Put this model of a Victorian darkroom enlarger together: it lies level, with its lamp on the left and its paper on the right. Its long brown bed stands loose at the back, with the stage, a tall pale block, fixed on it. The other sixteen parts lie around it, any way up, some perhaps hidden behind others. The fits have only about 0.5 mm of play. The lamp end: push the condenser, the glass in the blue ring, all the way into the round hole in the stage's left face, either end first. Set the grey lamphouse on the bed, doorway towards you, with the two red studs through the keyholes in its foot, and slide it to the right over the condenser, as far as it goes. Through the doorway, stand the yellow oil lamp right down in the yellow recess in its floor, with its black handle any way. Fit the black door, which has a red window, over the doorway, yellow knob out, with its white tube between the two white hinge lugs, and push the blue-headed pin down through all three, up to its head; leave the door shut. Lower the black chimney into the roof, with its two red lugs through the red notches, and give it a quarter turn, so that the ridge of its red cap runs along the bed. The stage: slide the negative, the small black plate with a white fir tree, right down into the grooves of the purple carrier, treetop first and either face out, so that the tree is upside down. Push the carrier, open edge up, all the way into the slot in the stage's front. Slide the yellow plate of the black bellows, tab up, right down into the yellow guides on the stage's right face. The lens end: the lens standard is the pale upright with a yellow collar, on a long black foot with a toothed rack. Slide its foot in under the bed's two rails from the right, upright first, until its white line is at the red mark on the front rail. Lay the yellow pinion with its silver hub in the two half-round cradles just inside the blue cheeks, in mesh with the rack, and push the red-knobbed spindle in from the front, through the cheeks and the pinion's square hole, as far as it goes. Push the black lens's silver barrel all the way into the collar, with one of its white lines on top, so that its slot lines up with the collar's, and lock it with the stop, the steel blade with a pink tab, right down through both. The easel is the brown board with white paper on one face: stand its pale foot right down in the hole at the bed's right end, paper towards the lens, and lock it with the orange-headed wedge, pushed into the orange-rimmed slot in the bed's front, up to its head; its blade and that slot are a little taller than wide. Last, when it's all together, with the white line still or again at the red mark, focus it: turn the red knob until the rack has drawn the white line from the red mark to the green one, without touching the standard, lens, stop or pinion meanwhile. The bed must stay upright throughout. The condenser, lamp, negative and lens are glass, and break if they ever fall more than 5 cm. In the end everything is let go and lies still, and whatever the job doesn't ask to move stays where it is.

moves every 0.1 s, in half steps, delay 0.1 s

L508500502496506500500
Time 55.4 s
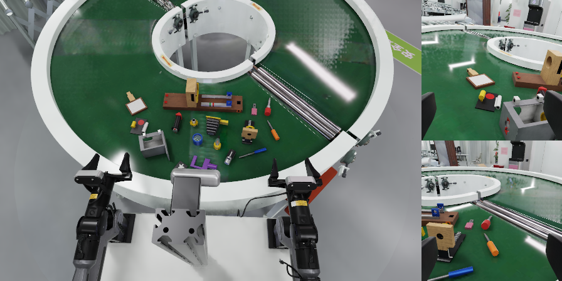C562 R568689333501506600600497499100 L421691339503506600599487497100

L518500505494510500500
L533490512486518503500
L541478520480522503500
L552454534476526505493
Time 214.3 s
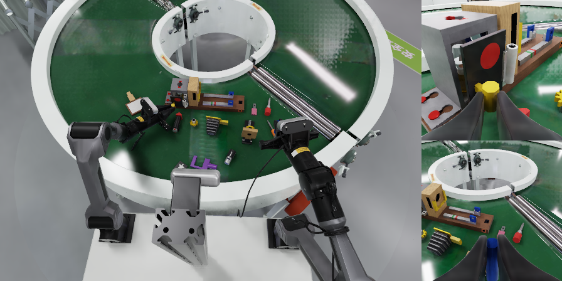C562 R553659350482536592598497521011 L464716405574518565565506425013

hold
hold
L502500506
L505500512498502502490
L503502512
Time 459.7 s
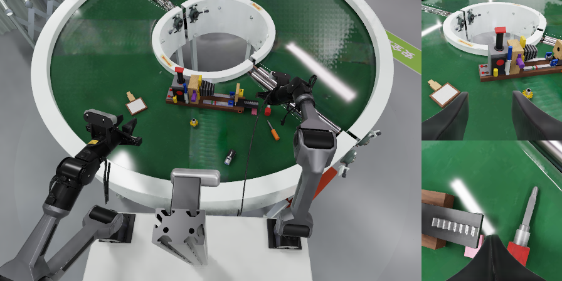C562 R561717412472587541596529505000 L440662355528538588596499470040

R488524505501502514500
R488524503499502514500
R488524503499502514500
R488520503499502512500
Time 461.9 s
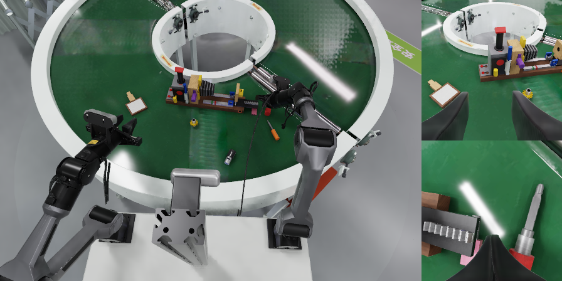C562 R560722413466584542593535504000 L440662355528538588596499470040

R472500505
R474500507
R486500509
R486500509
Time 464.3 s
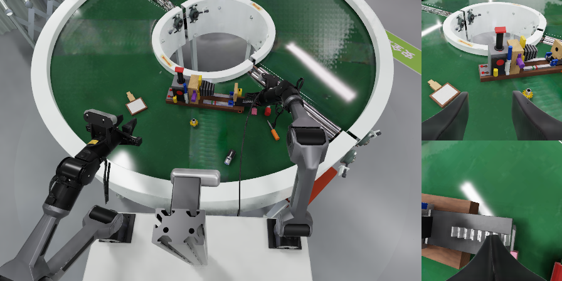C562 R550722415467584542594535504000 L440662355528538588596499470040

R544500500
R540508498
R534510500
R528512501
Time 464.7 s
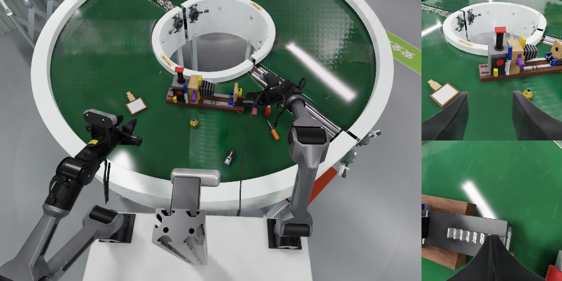C562 R551722416465584542593536506000 L440662355528538588596499470040

R524510499
R518510497
R514510493
R512510491
R506510490
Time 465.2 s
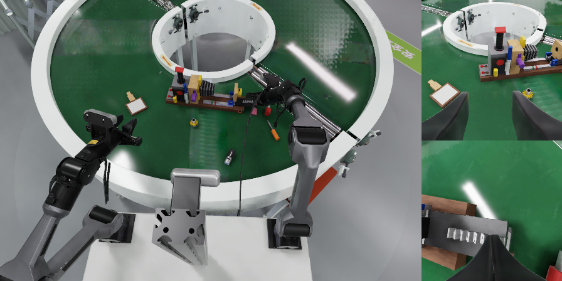C562 R551722416466584542593535506000 L440662355528538588596499470040

R500512490
R494510492
R490510492
R486510495
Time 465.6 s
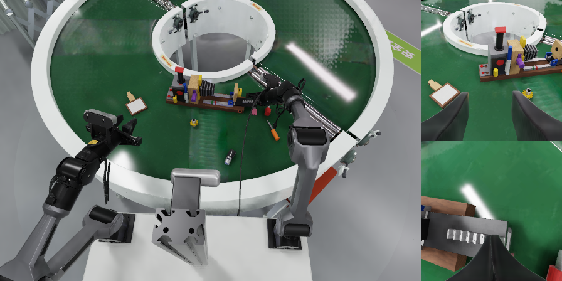C562 R551722416467584544594535505000 L440662355528538588596499470040

R480510495
R474510495
R470510497
R468510496
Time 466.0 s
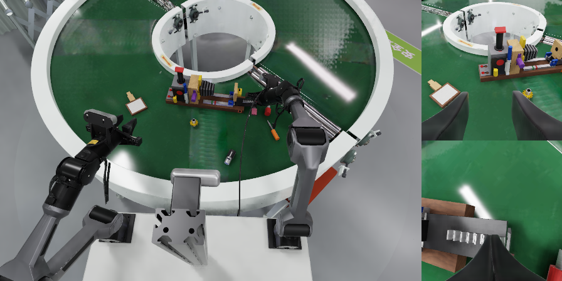C562 R551722416468584544594534503000 L440662355528538588596499470040

R472512493496496504500
R472512493496496504500
R474512493496494504500
R474510493496494504500
R474512493496494504500
R474512491496496504500
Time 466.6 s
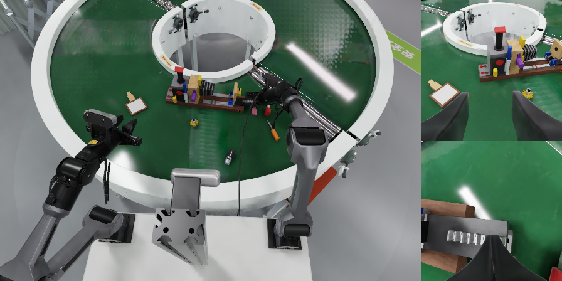C562 R550722417469584545594533503000 L440662355528538588596499470040

R476510491496496502500
R476512491496496502500
R477512489496496502500
R481512489494496502500
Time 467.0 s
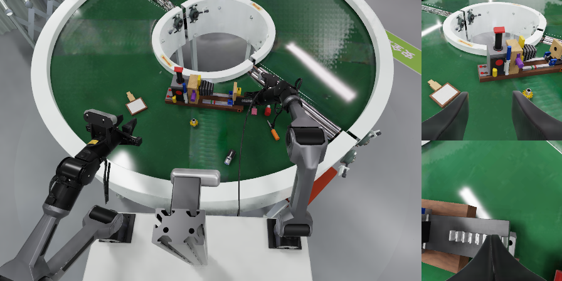C562 R549722417468583545594534503000 L440662355528538588596499470040

R483512489494496502500
R485512489494496502500
R487512489494496502500
R487512489494496500500
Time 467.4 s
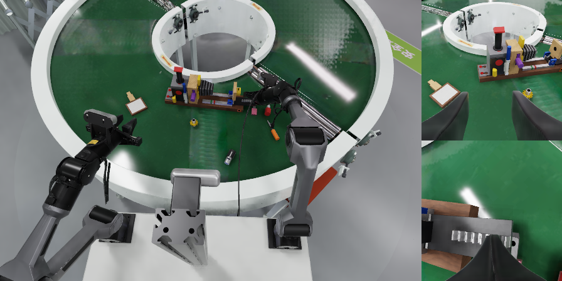C562 R549721417468583546594534503000 L440662355528538588596499470040

R487512489494496500500
R500510490
R500510490
R500508490
R500508492
R500508492
R500508492
R500508492
R500508492
R500508492
R500508492
R500508492
R500508492
R500496496498500500500
R500486500500500500500
R512486499
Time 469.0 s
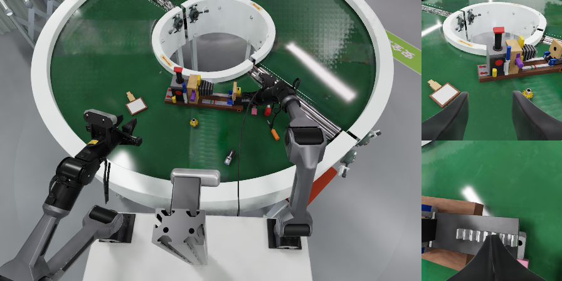C562 R547722417467583544594535504000 L440662355528538588596499470040

R526486503
R546482508
R561478511502502498500
R569476515
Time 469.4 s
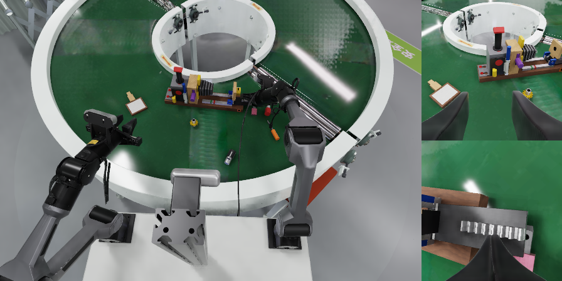C562 R546723415465584540593536506000 L440662355528538588596499470040

R573472517504506498500
R577472518506508496500
R575478518508510496500
R565482521510510496500
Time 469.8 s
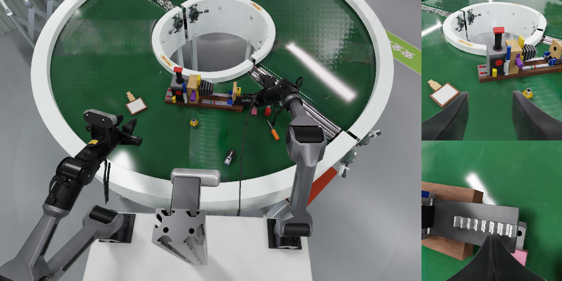C562 R548723415463585537592538507000 L440662355528538588596499470040

R553484519512510495500
R549490520510510496500
R547496520510510496500
R547498520510510496500
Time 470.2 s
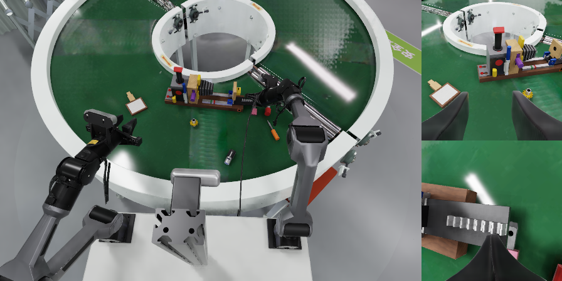C562 R549723415463585537592537507000 L440662355528538588596499470040

R547498520510510496500
R547498520510512496500
R547498518508512496500
R547498518508512496500
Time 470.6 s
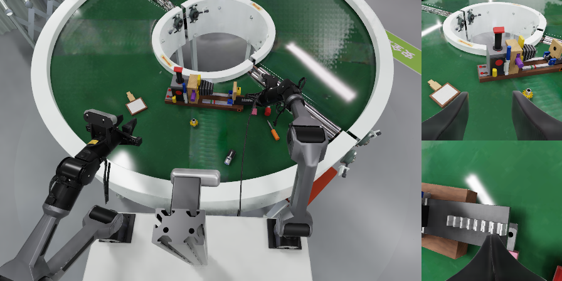C562 R549723415462585537592538508000 L440662355528538588596499470040

R547498518508510496500
R547498518508510496500
R547498518508510496500
R545498516508510496500
R545498516506510496500
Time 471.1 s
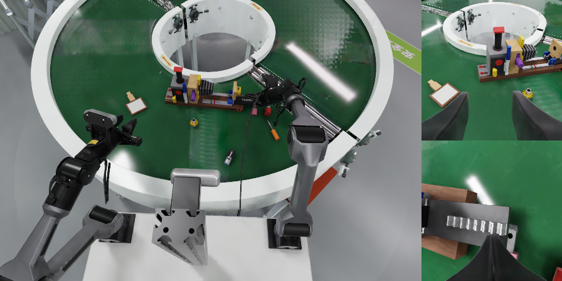C562 R550723415462584539592538508000 L440662355528538588596499470040

R541498512506510496500
R534498508504508496500
R530498507502506496500
R506494502
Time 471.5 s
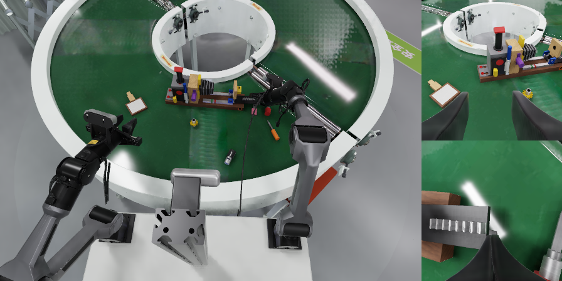C562 R557725417467584542594535503000 L440662355528538588596499470040

R472478497500494504500
R462474496502494504500
R470476497502494504500
R480480499
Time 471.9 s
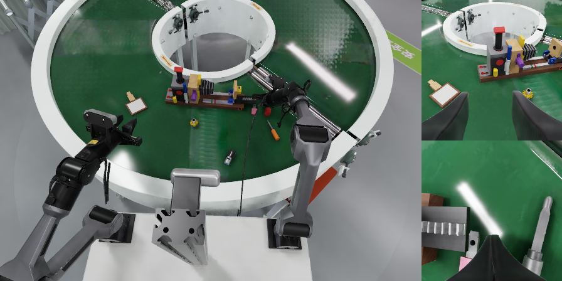C562 R558726417468585542594534503000 L440662355528538588596499470040

R490488498
R498494500
R500496502
hold
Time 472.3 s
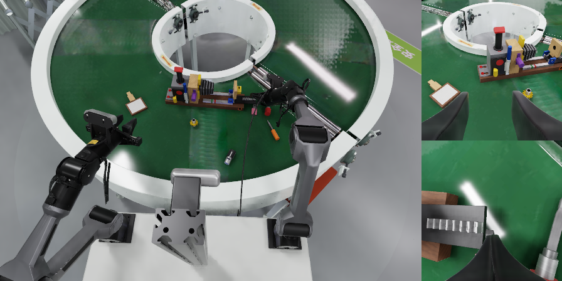C562 R555724417466584542594535505000 L440662355528538588596499470040

hold
hold
hold
R500500504
R498498508
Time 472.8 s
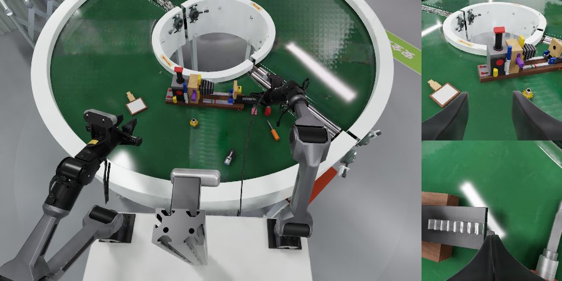C562 R555724417466584542593535505000 L440662355528538588596499470040

R498500508
R496506506
R494512502
R494516500
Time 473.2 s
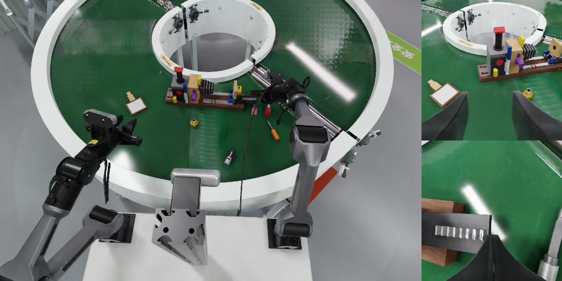C562 R555722419466583543593536505000 L440662355528538588596499470040

R494514496
R494514492
R494514490
R495512488
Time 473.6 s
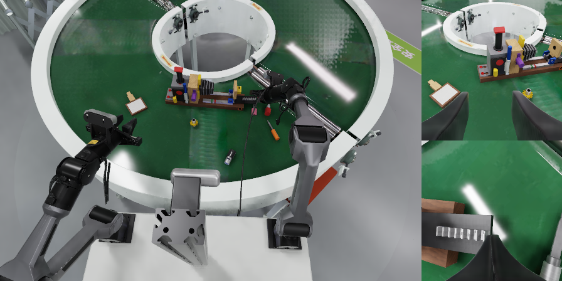C562 R554722419466584543593536504000 L440662355528538588596499470040

R496510490
R496504494
R494504496
R494506498
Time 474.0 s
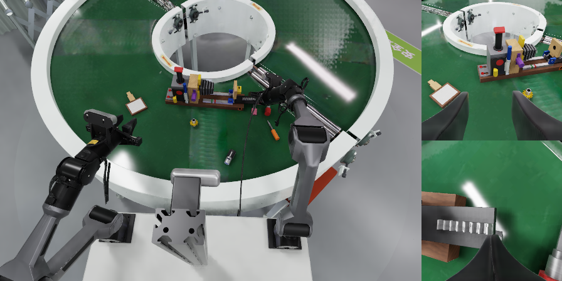C562 R553723417465584542593536505000 L440662355528538588596499470040

R492506498
R490506500
R490506500
R490506502
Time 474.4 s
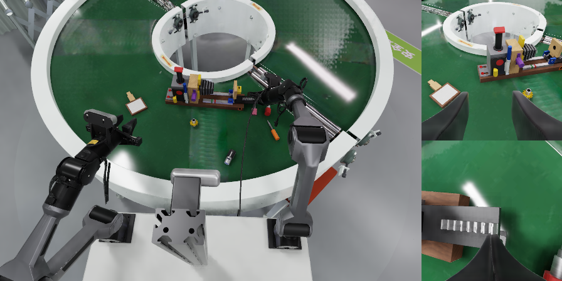C562 R552723417465584542593536505000 L440662355528538588596499470040

R494506502
R498506502
R498506502
R498506502
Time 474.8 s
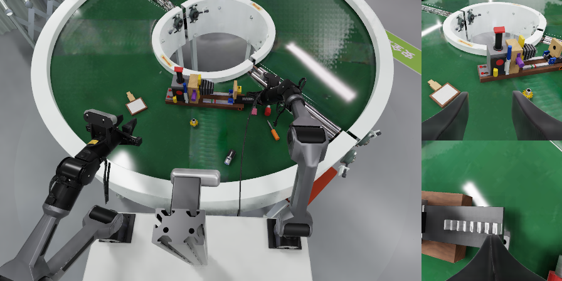C562 R551723417465584542593536504000 L440662355528538588596499470040

R498506502
R498506502
R498506502
R498506502
R498506500
R498506500
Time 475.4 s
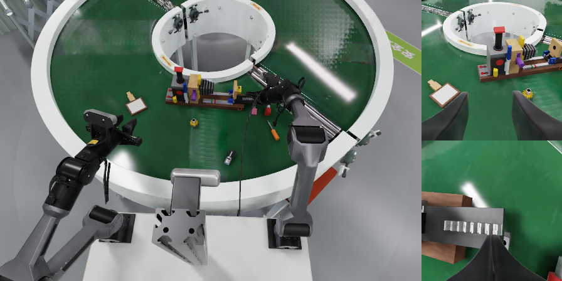C562 R551723417466584542593535504000 L440662355528538588596499470040

R498506500
R498506498
R498506498
R500498498
R500492500
R502488500
